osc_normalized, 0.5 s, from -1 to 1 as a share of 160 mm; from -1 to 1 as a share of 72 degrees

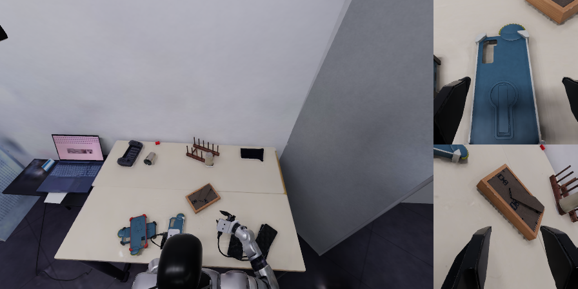R 303 -109 117, 66 64 -39, 70 -34 62, 45. L 235 104 69, 84 2 -55, -4 -99 -9, 83. Camera -101 -68 1036, 70 -3 -71, -2 -100 2

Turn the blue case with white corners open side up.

[0.000, 0.000, 0.000, 0.000, 0.000, 0.000, -0.09, 0.006, 0.020, -0.028, -0.102, -0.001, -0.012, -1.00]
